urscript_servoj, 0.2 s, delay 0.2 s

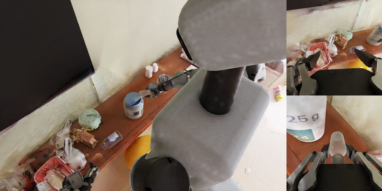R joints -78 34 9 106 20 -22 -7, 425 -253 64, 63 26 -73, 64 -71 30, 46. L joints 119 -73 -71 -134 -24 27 34, 293 343 249, 78 -19 -59, -24 -97 0, 100. Camera -14 269 995, 39 -44 -81, -75 -66 0
servoj([-1.3554, 0.5967, 0.1489, 1.8443, 0.3443, -0.3825, -0.1191]) # right
rq_move(137) # right
servoj([2.0849, -1.2794, -1.2440, -2.3377, -0.4256, 0.4693, 0.5923]) # left
rq_move(0) # left

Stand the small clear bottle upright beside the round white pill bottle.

servoj([-0.9647, 0.5720, -0.0518, 1.7586, 0.1571, -0.5880, -0.4406]) # right
rq_move(253) # right
